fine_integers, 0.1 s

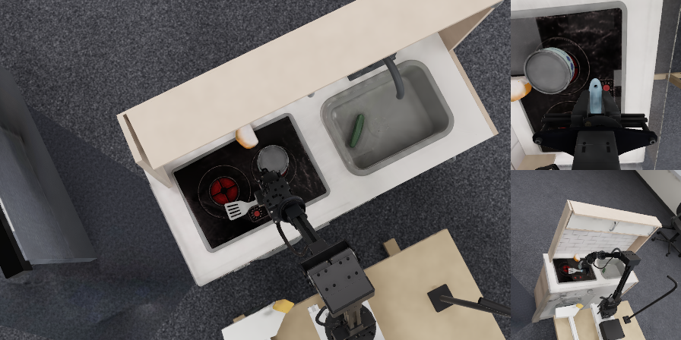R 282 26 119, 2 0 -100, -100 2 -2, 18. Camera 196 121 1498, 11 -6 -99, -40 -92 1
28201,2597,11879,-21832,22362,-176,1828

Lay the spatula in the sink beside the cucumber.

28359,-1118,11994,-19639,24388,-94,1140
